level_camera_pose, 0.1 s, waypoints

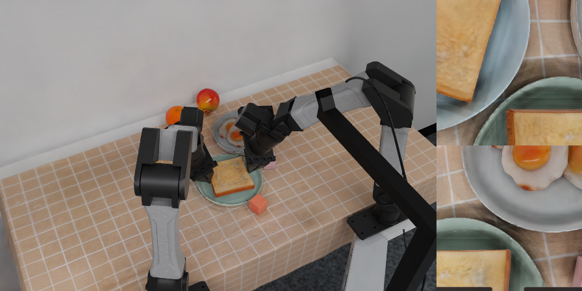R 87 1018 892, -31 86 40, 94 20 29, 0. L -25 1019 857, 16 89 42, 89 -32 34, 0. Camera 1056, 0 72 70, 100 0 0
R522754473469586540594520529000 L494755464516589542589468534000

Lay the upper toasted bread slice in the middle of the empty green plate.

R523755475465585538592524531000 L492755465521587545588463529000
